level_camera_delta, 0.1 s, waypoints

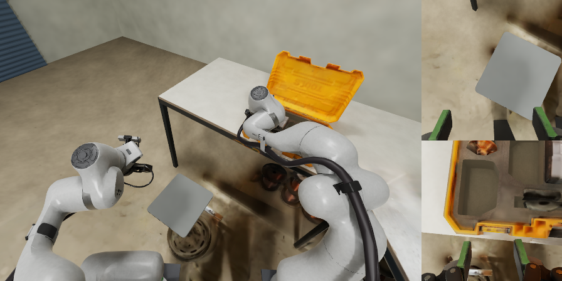R 278 713 803, 23 85 48, 89 2 -46, 52. L -298 684 449, 3 88 47, 100 -1 -6, 91. Camera 1938, 1 74 67, 100 -2 0

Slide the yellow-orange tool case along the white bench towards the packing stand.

R465512544500505498501
